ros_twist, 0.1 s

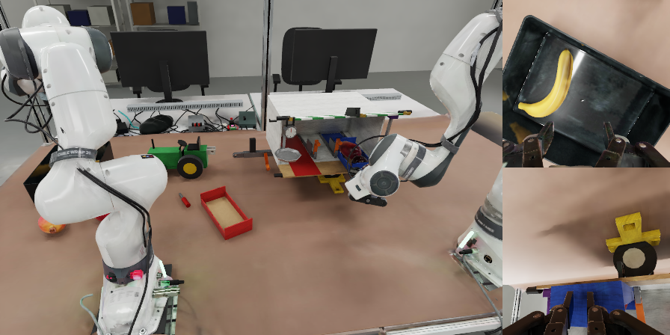R 315 -263 131, 83 -35 -44, 39 92 1, 16. L 592 874 189, 1 1 -100, -86 -52 -1, 59. Camera -546 287 723, 84 -11 -53, -13 -99 1

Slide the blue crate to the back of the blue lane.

right_twist: {linear: {x: 0.130, y: -0.005, z: -0.001}, angular: {x: -0.02, y: -0.07, z: 0.37}}
right_gripper: {position: 0.016}
left_twist: {linear: {x: 0.000, y: 0.000, z: 0.000}, angular: {x: 0.00, y: 0.00, z: 0.00}}
left_gripper: {position: 0.060}
